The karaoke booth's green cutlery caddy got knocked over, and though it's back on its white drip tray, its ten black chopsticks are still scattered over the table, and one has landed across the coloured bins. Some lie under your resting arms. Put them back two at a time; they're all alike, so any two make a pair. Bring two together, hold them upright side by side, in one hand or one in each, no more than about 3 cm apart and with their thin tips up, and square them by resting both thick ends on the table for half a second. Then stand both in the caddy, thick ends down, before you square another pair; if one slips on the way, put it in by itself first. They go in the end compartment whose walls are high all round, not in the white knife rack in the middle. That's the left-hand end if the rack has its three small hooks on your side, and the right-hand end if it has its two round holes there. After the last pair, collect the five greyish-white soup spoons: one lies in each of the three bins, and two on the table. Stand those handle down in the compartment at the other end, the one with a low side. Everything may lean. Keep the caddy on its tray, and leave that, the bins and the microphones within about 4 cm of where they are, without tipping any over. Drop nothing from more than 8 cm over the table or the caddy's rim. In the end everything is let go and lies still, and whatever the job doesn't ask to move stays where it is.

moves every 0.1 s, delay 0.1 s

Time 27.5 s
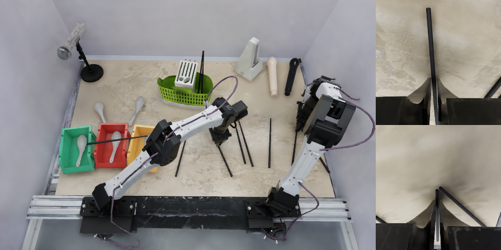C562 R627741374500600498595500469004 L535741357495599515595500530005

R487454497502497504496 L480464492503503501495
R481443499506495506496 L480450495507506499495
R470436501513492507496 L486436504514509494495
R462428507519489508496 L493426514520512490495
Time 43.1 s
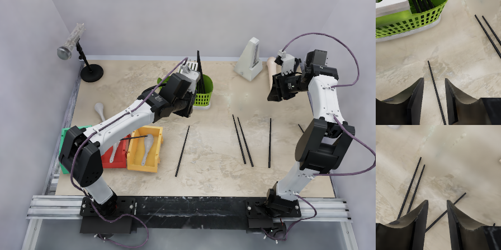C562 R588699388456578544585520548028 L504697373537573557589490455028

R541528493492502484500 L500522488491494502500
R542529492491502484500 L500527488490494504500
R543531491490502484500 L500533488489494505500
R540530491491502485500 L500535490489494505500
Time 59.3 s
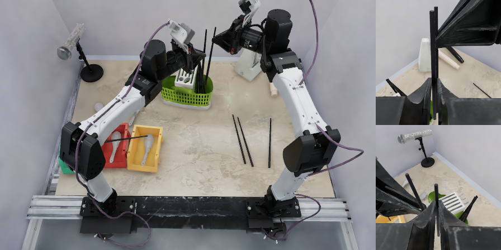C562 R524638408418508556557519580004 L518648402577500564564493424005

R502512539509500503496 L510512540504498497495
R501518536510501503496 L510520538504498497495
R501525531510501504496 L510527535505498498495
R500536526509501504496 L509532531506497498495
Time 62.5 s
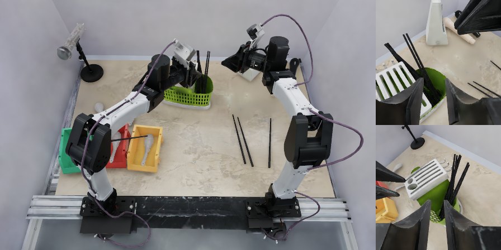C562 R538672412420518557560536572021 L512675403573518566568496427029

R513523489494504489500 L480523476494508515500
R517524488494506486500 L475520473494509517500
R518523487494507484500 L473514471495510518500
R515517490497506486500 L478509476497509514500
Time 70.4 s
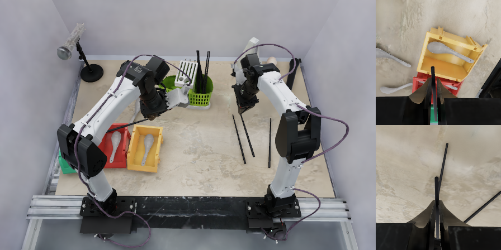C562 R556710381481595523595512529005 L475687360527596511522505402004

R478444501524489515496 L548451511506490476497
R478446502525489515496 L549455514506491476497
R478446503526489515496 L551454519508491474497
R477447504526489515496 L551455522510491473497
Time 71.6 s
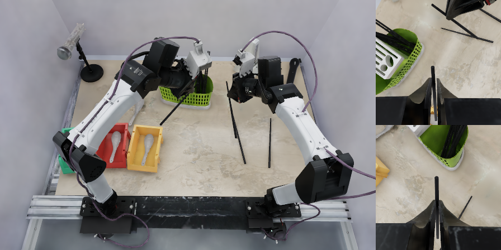C562 R539680382440554560577518561005 L510662372572556540544507411004

R478449502532489516496 L525453519521494464497
R479452500533489517496 L521459517520495464497
R479452499533490517496 L517462516521495464497
R480457497533490517496 L512466515521495465497
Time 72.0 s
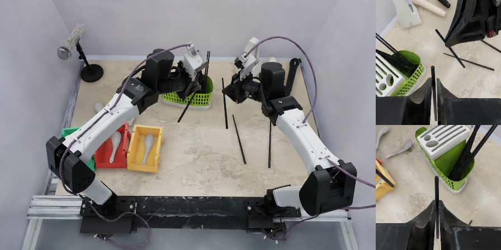C562 R534676382429532563569512572005 L515663376580534549551505414004

R480459496532490517496 L508470515521495466497
R483468495529492515496 L505479513518495470497
R485476494526493514496 L502485512516495473497
R489478495521495511496 L501481509514495478497
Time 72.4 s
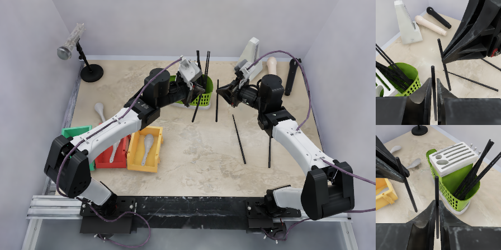C562 R529675381422511561562505578005 L518671377583514553554502416004

R491488497516497509496 L501488509511495483497
R492498499511498506496 L503499510508496487497
R493506499508499505496 L502511511505495491497
R493516499505500504496 L503523509503496494497
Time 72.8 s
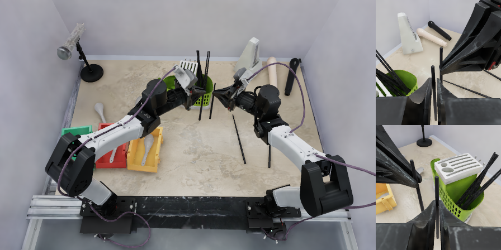C562 R526679380419502559559501581005 L519675378584504554554501416004

R495517500505500503496 L503522508502496495497
R495514500505501503496 L503515506503496494497
R497509501505501503496 L502509506504496494497
R498502501506502503496 L501504506505496494497
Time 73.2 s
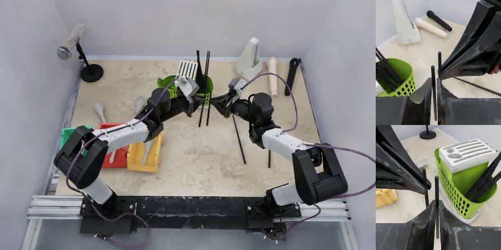C562 R524690379418504557557503582005 L520687378583507555555500416004

R500499502506502503496 L500501507505496494497
R501497503506502503496 L500499507504497494497
R501495503505502503496 L499499506503497495497
R502498502503502502496 L498502505502497496497
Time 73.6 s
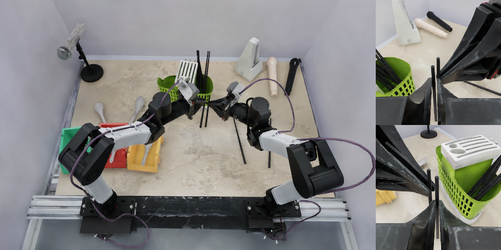C562 R523692379417501556557501583005 L520688379584503555555501416004

R502501501 L498505504501497497497
R502504501499502501496 L498508504500497498497
R502507500 L498510504499497499497
R502509500497502500496 L498513504498497500497
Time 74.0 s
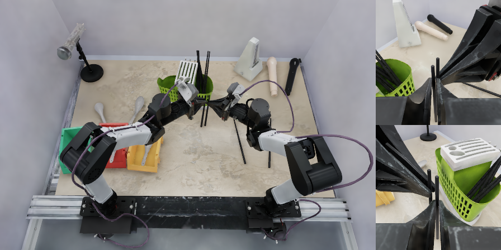C562 R523692379417499556557500583005 L520688379584501555555501416004

R502509500497502500496 L498513504498497500497
R502509500496502499496 L497512504497497500497
R502509499496502499496 L497513503497497500497
R503509499496502499496 L497512503497497501497
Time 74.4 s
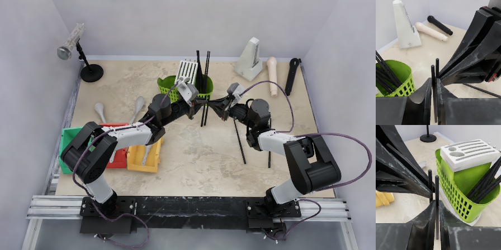C562 R523692379417498556556499583005 L521688379584501555555502416004

R503509499496502499496 L497512503497497501497
R503509499496502499496 L497512503497497501497
R502509499496502499496 L497512503497497501497
R502509499496502499496 L497512503497497501497
R502509500496502499496 L498512502497498502497
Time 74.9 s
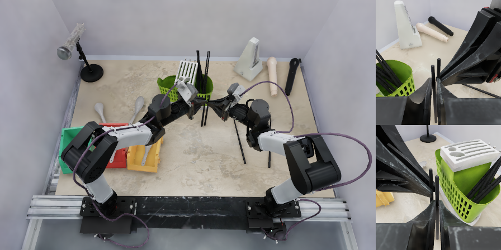C562 R523692379418498557557499582005 L520688379583499556556501417004

R502509500496502499496 L498512501497499502497
R502509500496501499496 L499512500497499503497
R502508499496501499496 L499511500497500503497
R502508499496500499496 L499511500497500503497
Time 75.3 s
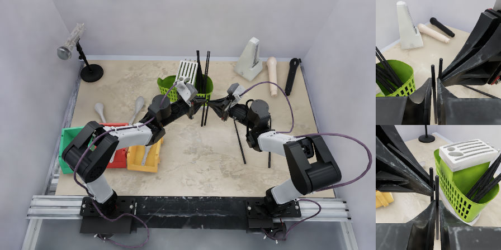C562 R523692379418498558558500582005 L520688380582499557557500418004

R502508499496500499496 L499511499497500503497
R501507499497500499496 L499511499497500503497
R501507499497500499496 L499510499498500503497
R500507499 L499509499498500502497
R501507499 L499509499498500502497
R500506499 L499509499498500502497
R500506499 L499509499498500502497
R500506499 L499509499498500502497
R500506499 L499509499498500502497
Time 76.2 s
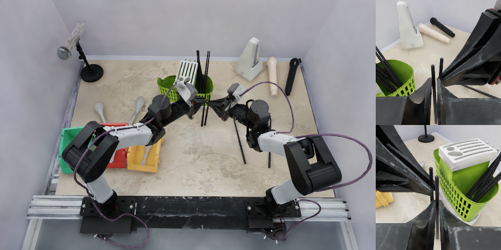C562 R523692379419498558558500581005 L520688380582499557557500418004

R500506499 L499509499498500502497
R500506499 L499509499498500502497
R500506499 L499509500498500502497
R500504498496499498496 L499506499496500503497
R500501497493499498496 L498504498495500504497
R501487497492499498496 L497489498494500505497
R500473499492498498496 L496476498493500506497
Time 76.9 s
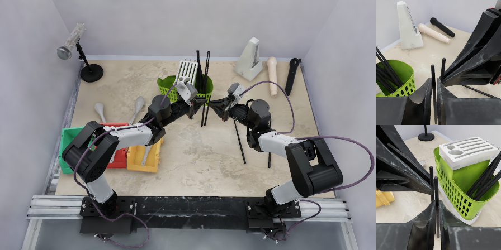C562 R524692379419502559559502581005 L520688380582500557557500418004

R500450501494498499496 L496454498493500505497
R500429503497498501496 L496432498496501502497
R500407507503498504496 L497411500
R498407509512498506496 L498411500506501493496
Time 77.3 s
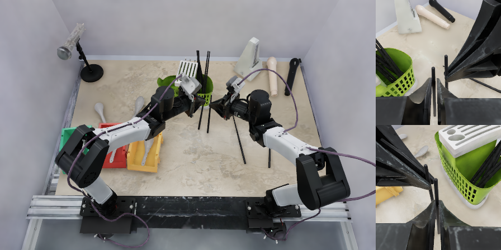C562 R525690378420521557560517578005 L519688379580521556558494419004

R497417509518498508496 L499413500511501489497
R496435505519497507496 L499422500514501487497
R495440506520497508496 L500425502515501486497
R495435509523497508496 L503419504517501484496
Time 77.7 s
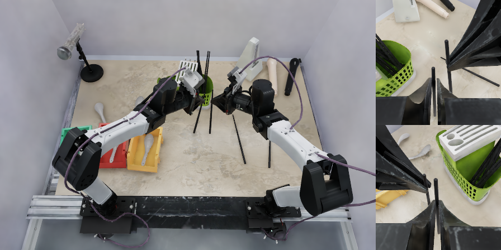C562 R526687377421526556561521577005 L518687378579530554558492419004

R494430511526497509496 L504415506519501482497
R495431512526498509496 L504417506519501482497
R496415513524499509496 L502406506517501484497
R497428512521499507496 L503426504513501487497
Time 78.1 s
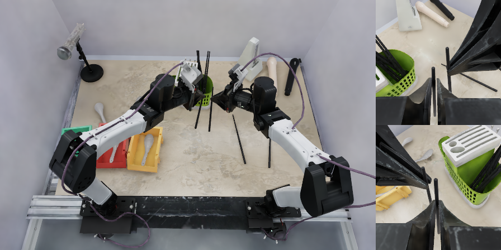C562 R525677378419519556559518579005 L518673379580519557558494419004

R498422515516500506496 L504428506509501491497
R499427515509500504496 L503439506503501496497
R500425519505500503496 L503439511500502498497
R500425524503500503496 L504438515
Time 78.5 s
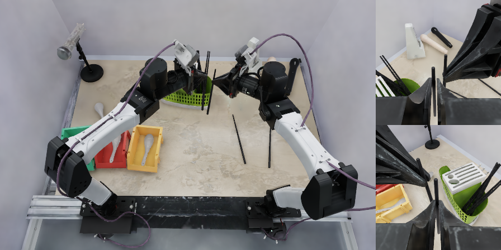C562 R525651381418508557557511581005 L518644381581504558558498419004

R500444534 L506460527496503501497
R499460543497500502496 L509481537492503503497
R499480551496500502496 L510504546491503503497
R499492554497500502496 L509517549492502503497
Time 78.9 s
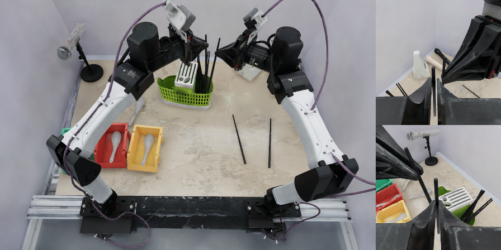C562 R525632391418506557557512581005 L517623390582499558558498418004

R499497551 L510521546494502502497
R499499551503500502496 L510520545497502500497
R498499551507501503496 L510518546500502498497
R498500546508501503496 L509518540501501498497
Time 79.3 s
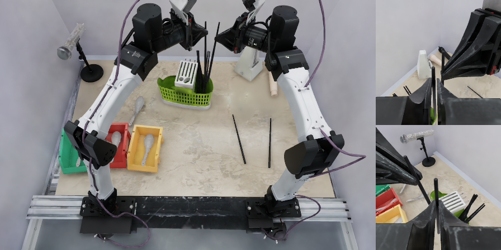C562 R526633405418509556557518580005 L517626403581502558558495419004

R498507544510501503496 L509527539
R498510543512501504496 L511534536
R498504534513501504496 L511527527503501498497
R498511528513501504496 L512535524501501499497
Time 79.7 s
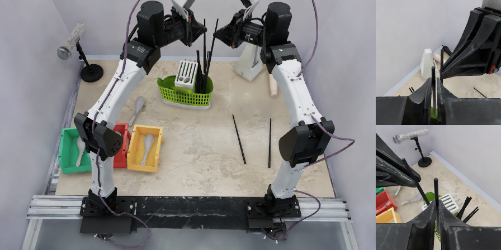C562 R526639414418508557557519580005 L517632411581503559559494420004

R498521523511501503496 L512546522499501501497
R498523520510501503496 L512545520
R499526517510501503496 L513552519497501502497
R499525514511501503496 L513555518497501502497
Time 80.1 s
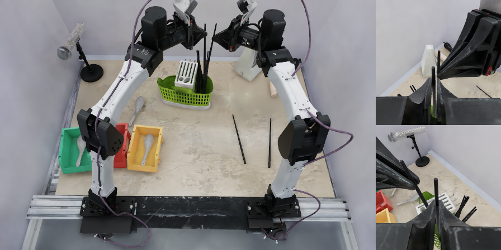C562 R525648417418508556557521580005 L518641414580506559559492420004

R500525513511501503496 L513554516497501502497
R500526511510501503496 L514557515497501503497
R500525510511501503496 L514558515497502503497
R500523510510501503496 L513553514498502502497
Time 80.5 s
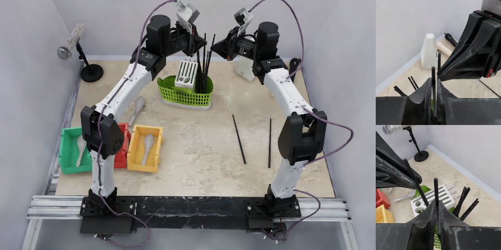C562 R525661417418510556556525579005 L519653416580512559560490420004

R500527509509501502496 L513555513497502502497
R499529509508501502496 L513557512497502503497
R499534509507501502496 L513555511497502503497
R499537509506501502496 L513554510497502503497
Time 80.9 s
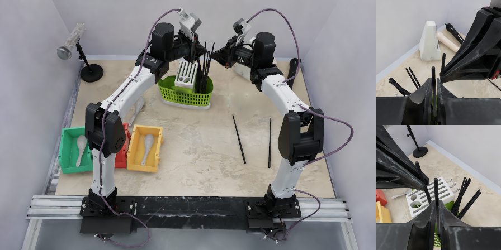C562 R525670417418510556556526578005 L520664418580518558560487421004

R499534510506501502496 L513551509497502502497
R499530509506501501496 L512549508498502502497
R500521508506501501496 L511541507
R500517507506501501496 L510535506500502501497
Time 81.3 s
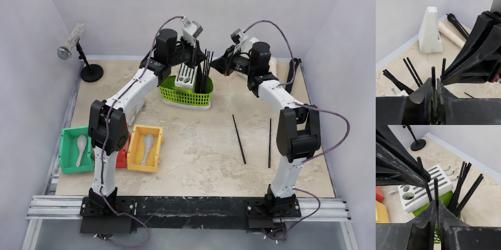C562 R525681417418512556557530577005 L521674419579523557560484422004

R500510507507501501496 L509527505
R500508507508501501496 L509523505
R499506507508501501517 L509522505502502500518
R499506507508501501517 L509522504501502500518
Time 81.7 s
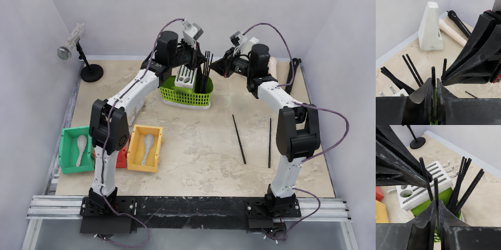C562 R526682417418513556557530577005 L521675419579523557560484422005

R499501507507501501515 L509519504501502501516
R499498506506500501500 L509515503
R502493503506500501500 L505510501
R505487499506499501500 L502502498
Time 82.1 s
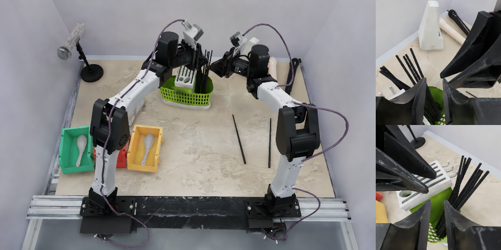C562 R525683417418512556557530577020 L521677420579524556560484422021

R514479493505499500500 L496493494501502501500
R522470487505499500500 L490485489
R528469481503502497508 L484475484
R530471476501503495508 L478464480502501500500
